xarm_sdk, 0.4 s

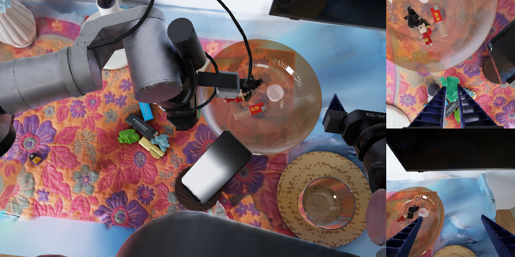R 434 -219 227, 80 12 -59, 14 -99 -2, 103. L 372 80 113, 7 -24 -97, -96 -29 0, 21. Camera 141 16 878, 25 7 -97, 26 -97 0
right.set_servo_cartesian([434.3, -218.9, 226.7, -178.2, -53.6, 6.4])
right.set_gripper_position(850)
left.set_servo_cartesian([372.2, 80.3, 113.5, 179.8, -14.6, -73.3])
left.set_gripper_position(169)

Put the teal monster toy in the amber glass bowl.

left.set_servo_cartesian([394.5, 21.8, 117.3, 179.7, -16.4, -67.6])
left.set_gripper_position(0)
